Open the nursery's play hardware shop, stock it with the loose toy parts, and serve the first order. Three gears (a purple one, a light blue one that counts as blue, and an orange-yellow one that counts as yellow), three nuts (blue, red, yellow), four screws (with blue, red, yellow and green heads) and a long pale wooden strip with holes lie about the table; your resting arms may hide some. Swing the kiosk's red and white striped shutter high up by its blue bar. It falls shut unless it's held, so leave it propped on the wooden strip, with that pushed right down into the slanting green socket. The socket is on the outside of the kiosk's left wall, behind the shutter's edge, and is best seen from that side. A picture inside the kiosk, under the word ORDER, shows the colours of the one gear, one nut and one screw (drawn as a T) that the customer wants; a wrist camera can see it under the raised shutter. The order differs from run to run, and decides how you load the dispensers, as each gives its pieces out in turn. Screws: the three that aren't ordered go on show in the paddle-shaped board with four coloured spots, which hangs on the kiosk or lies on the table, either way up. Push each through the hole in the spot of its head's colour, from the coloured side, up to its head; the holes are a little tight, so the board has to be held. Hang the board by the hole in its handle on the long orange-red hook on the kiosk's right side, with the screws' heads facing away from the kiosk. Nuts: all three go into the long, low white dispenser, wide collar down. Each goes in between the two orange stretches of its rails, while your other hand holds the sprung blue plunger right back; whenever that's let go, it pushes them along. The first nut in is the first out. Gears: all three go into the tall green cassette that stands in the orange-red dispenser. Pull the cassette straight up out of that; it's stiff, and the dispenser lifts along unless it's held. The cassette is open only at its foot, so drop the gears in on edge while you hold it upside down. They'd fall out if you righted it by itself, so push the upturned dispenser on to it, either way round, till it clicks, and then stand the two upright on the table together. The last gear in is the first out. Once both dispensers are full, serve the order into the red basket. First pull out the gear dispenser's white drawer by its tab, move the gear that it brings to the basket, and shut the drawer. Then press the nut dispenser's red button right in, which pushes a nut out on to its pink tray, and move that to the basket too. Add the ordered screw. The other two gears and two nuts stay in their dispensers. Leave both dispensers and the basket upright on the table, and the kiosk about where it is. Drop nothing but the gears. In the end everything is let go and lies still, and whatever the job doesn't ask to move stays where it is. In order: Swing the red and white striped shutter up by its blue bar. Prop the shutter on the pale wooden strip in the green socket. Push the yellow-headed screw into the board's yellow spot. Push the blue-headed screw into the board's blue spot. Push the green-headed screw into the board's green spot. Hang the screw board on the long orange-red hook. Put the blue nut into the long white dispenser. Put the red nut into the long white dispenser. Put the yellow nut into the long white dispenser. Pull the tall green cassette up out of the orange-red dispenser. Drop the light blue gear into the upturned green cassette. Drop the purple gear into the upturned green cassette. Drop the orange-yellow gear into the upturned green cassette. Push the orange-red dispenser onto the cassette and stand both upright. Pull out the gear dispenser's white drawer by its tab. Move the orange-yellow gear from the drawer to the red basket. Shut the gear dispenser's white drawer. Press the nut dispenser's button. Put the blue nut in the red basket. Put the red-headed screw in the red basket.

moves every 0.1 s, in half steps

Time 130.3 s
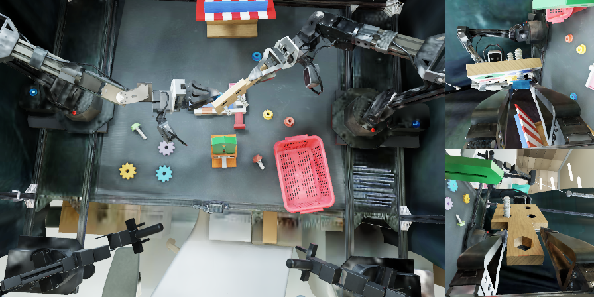C580 R510677325427508433502401486047 L492687319597524504476597502024

R495500489506506488500 L501486504
R495498486507504490500 L502486503
R495496486507502493500 L502486503
R497498492504502495500 L502486503
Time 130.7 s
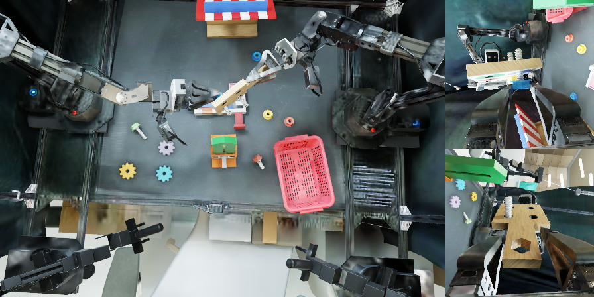C580 R509678324425515436495402482047 L492687319597524504476597502024

R498496494 L502486503
R500496493 L502486503
R499496496 L502486503
R499498496 L502488503
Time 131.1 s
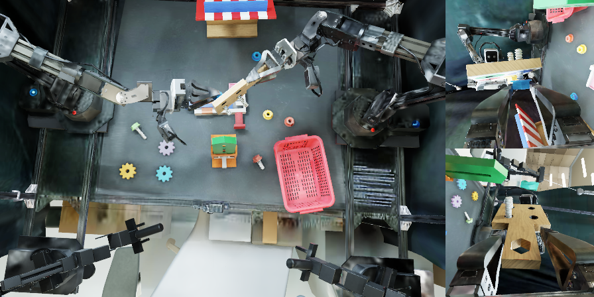C580 R509677324425516436494402482047 L492687320597524504476597502024

R498498497 L502488503
R498498497501500502474 L501492502
R498498497500500500474 L500492500
R498500494500498500485 L500492500
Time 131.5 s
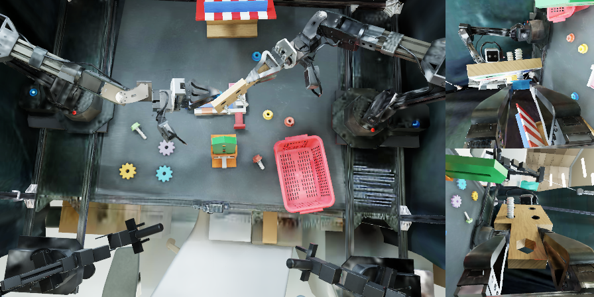C580 R509677324425516436494402482038 L492686320597524504476597502024

R498500494500498500484 L501494502
R499500496500500500484 L503494500
R499500496 L503494500
R499500496 L502496499
R499500496 L502496499
R498500494 L502496499
R498500497 L503496500
R499500496 L503494500
R498502497 L502494499
R498500494 L501496502
R498500494 L503494500
R498502497 L503494500
R499500496 L503494500
R498500494 L502496499
R498500497 L503494500
R499500496 L501492502
R498500494 L502494499
R499500496 L501496502
R499500496 L501496502
R499500496 L502494499
R499500496 L502496499
R498500494 L503494500
R499500496 L501496502
R499500496 L501496502
R499500496 L503496500
L503494500498498497490
L503496498495496496490
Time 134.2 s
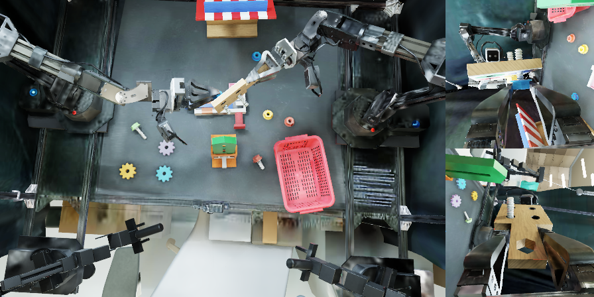C580 R509677324425516436495402481038 L492686320597523504477597501024

L505498496494496495490
R499502496 L508502494494496495490
R499504498 L510502493494496495490
R497504500 L510504493495496496490
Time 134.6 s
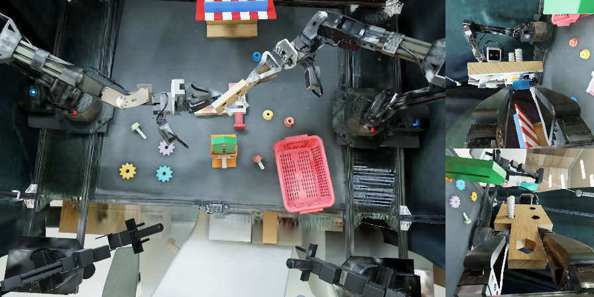C580 R509677323425516435495402481038 L492686318598520505480598495024

R498504501 L511502492
R497504502 L513500491
R498504504 L515500489
R498502504 L513498493
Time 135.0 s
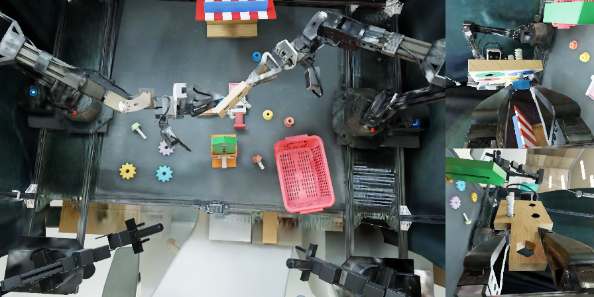C580 R509677323426516435495402481038 L494687316598520505480598495024

R498502504 L509500496
R496502505 L507498500
R498502504 L507498503
R498502504 L506498501
R498502504 L506498501
R498502504 L502496503
R498504504 L500496507
R498502504 L502496506
R498502504 L502498506
R498502504 L502498506
R498504504 L502496506
R498502504 L497500510
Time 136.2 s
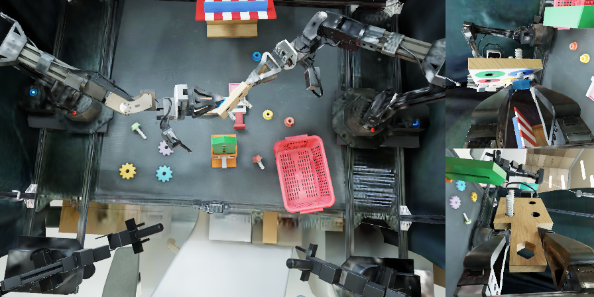C580 R509677323426516435495402481038 L494687316598520505480598495024

R498502504 L495504514
R498502504 L495504514
R500504503 L495504511
L497502510
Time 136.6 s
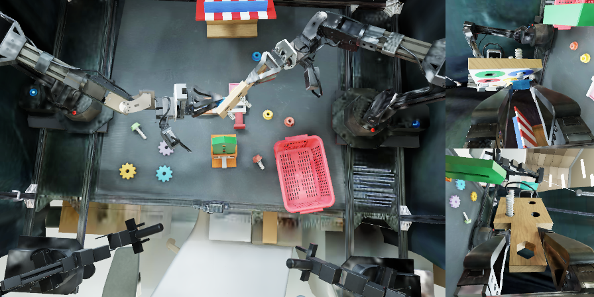C580 R509677323425516436495402481038 L494687316598520505481598495024

L498500511
R500504503 L497502510
R500504503 L498504511
L498504511
L499502508
L499502508
L498502511
L499502508
L499502508
L499502508
L499502508
L500502507500496497490
L500500507500492497490
L501500504500486497490
L503502500500482497490
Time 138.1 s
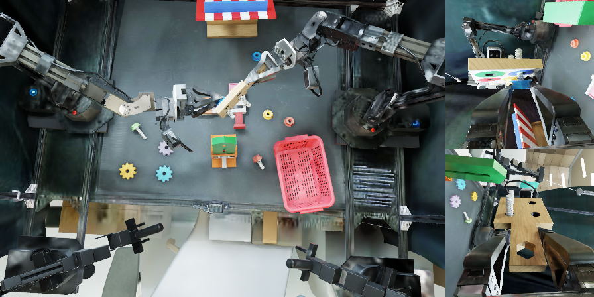C580 R509677324425516436494402482038 L493687316598519509482598494024

L503496498499480496490
L502498496501480494490
L502496499501484494490
L502498499500488497490
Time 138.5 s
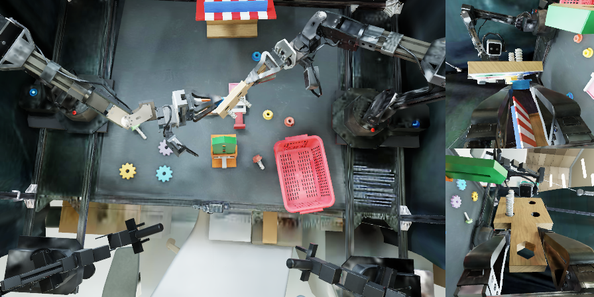C580 R509677323425516436494402481038 L493687316597517519484598492024

L502498499502494499490
hold
L502498499502500499514
L502496499502500499512
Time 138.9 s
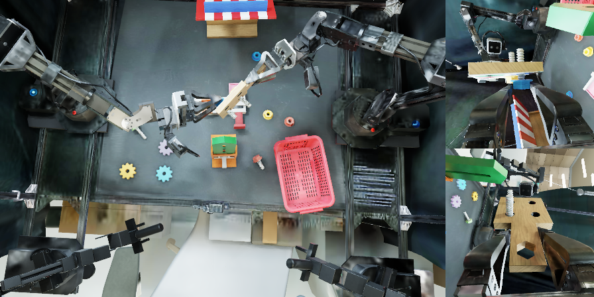C580 R509677324425517436494402481038 L493687316596517521485598491030

L502498499502500499508
hold
hold
hold
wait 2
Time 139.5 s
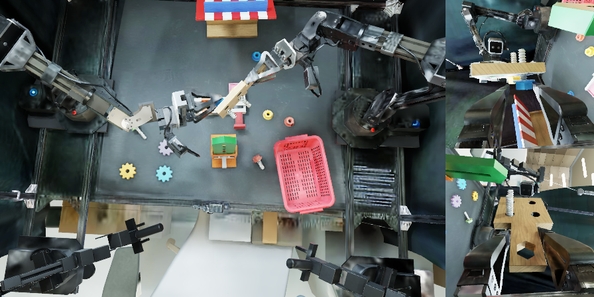C580 R509677324425517436494402481038 L493687316596516521486599492034

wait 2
L496500498
L488500497
L471496491
L455494486
L447494482
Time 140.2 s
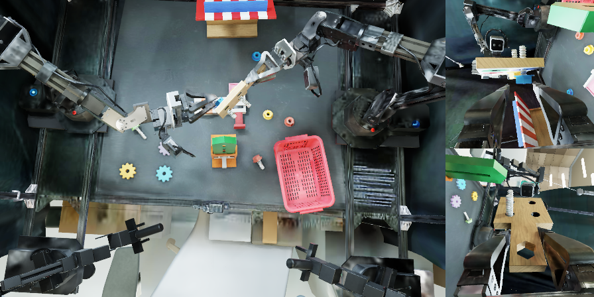C580 R509677324425516436494402482038 L489685315596515522486599492034

L444496484
L455500488
L467502492
L474512494494506505500
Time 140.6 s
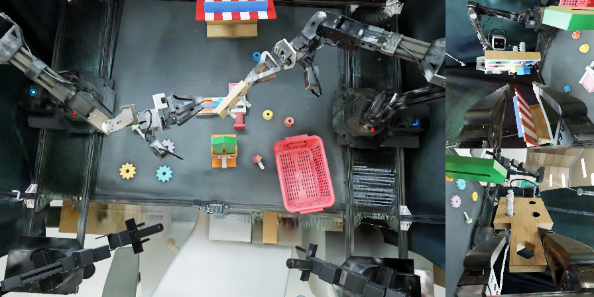C580 R509677324425516436494402482038 L483684314596516522486599491034

L476520495489512505500
L465538489475526510500
L452554485465536513500
L446568477456542522500
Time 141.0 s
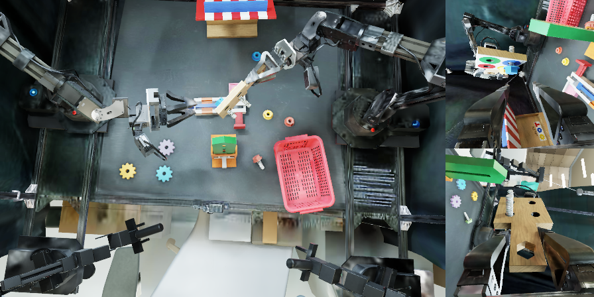C580 R509677324425516436494402482038 L477690312597523503479595476034

L447580467454544528500
L453594460454540538500
L457606457457538546500
L449614468462530557500
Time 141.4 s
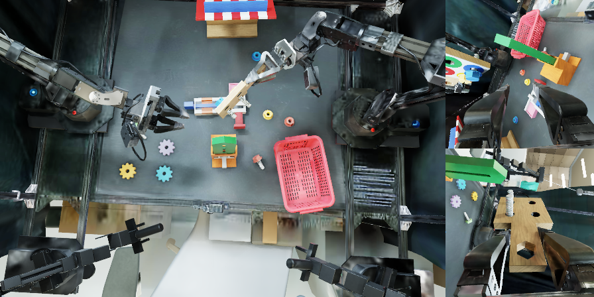C580 R509677324425516436494402482038 L470701306590536475457580459034

L443618479470524564500
L456584490484514546500
L444588501490508551500
L427600508489506563500
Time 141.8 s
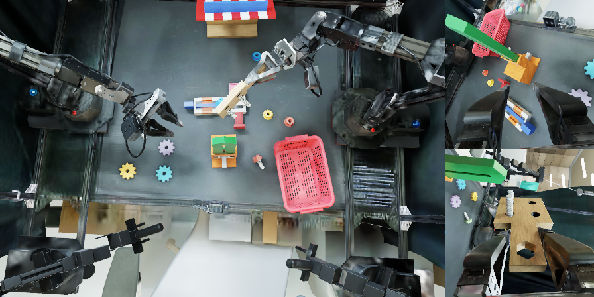C580 R509677324425516436494402482038 L461717303570558459429552452034

L409608521487500574505
L401606530489496577505
L390594535492490577500
L385584539495486578500
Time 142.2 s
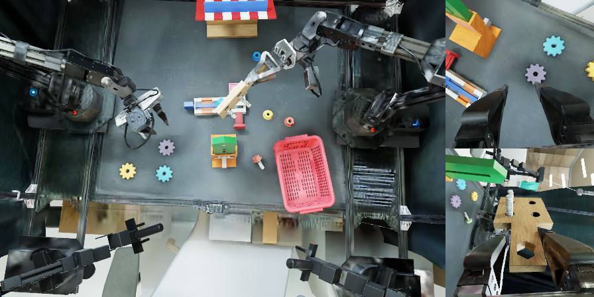C580 R509677324425516436494402482038 L445733309541580456417513445039

L378572544499484577500
L378560546501482576500
L388552539504482566500
L400546533505482558500
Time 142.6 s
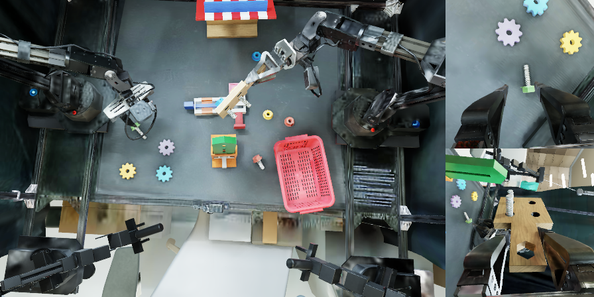C580 R509677324425516436494402482038 L427741317511591460427480435039

L426544517502490540500
L447544506500494527500
L468538496499498516500
L478530494500500510500
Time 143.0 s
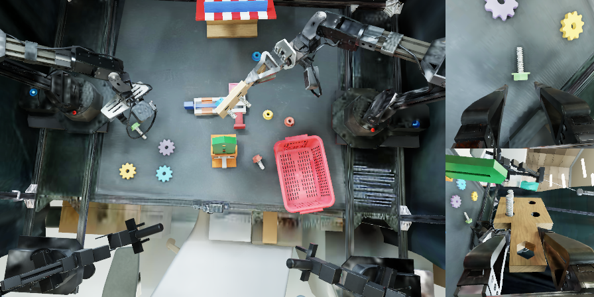C580 R509677324425516436494402482038 L421747319500593462433472431039

L485520493497500507500
L484512492496502505500
L486508491496502505500
L484508492
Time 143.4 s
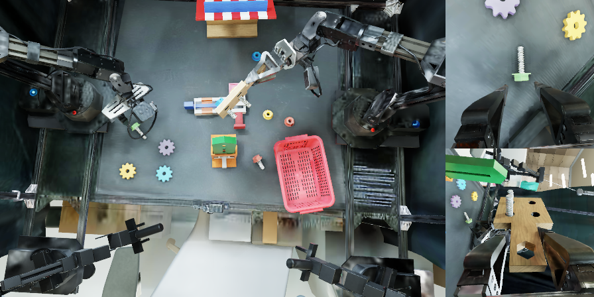C580 R509677324425516436494402482038 L420748319500593462434471431039

L485508493
L487508492
L485508493
L487506492
L487506492
L487506492
L485506493
L485506493
L488506494
L491504494
L489506495
L489504495
L489504495
L489504495
L491504494
L491504494
L491504494
L491504494
L491504494
L491504494
L491504494
L491504494
L489504495
L489504495
L489504495
L491504494
L491504494
L491504494
L489506495
L491504494
L492504496
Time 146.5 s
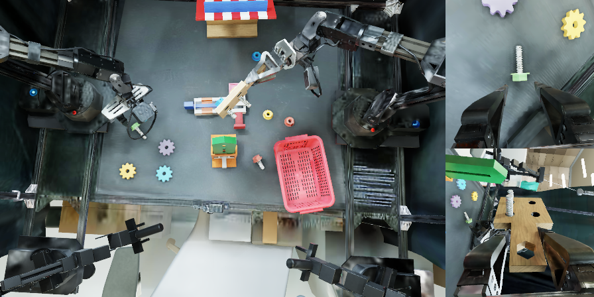C580 R509677324425516436494402482038 L420749319499592461434470431039

L493504497
L492502496
L492502496
R506516498504502495490 L494510495
R512530496509506489490 L493516493
R519558499518514477490 L492526489
R522580499527518468490 L491534487
